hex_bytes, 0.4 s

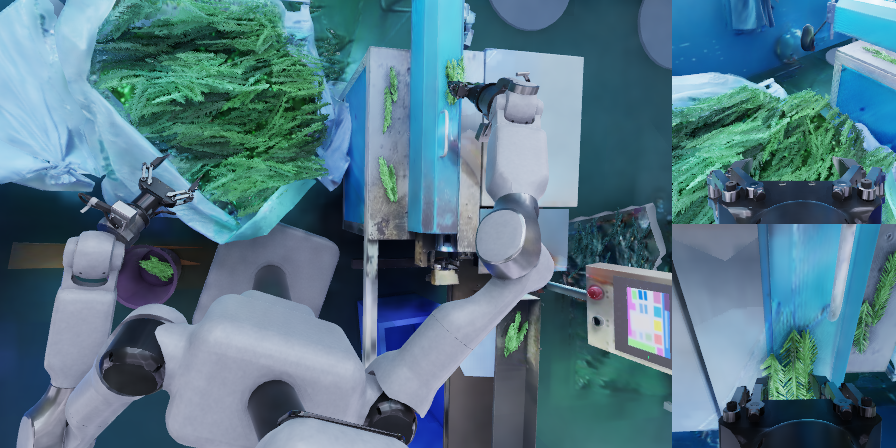R 519 958 344, 0 87 50, -100 0 1, 43. L -213 949 96, 45 60 66, 81 3 -58, 88. Camera 1717, 18 98 -5, 98 -18 0

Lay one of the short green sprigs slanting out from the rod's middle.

7E07FA7A27F9800803FFF800800800800800800000
